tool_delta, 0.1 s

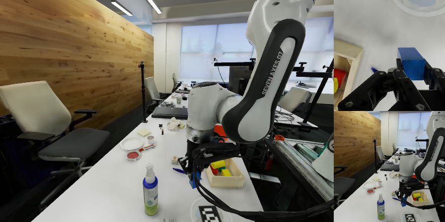R 111 389 372, 1 100 1, -95 2 -31, 31. Camera 486, 0 33 94, 100 -1 0

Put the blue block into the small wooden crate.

R501420433498501523470
